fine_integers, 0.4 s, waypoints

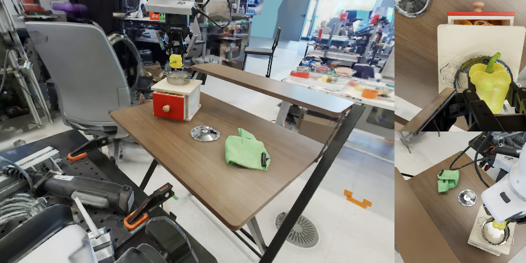R 666 218 199, 0 2 -100, -52 86 1, 39. Camera 184 -369 355, 62 60 -51, 72 -70 4
66587,21831,19859,-8400,30215,240,3900

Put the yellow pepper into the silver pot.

69053,23600,15736,-7957,30410,-17,11
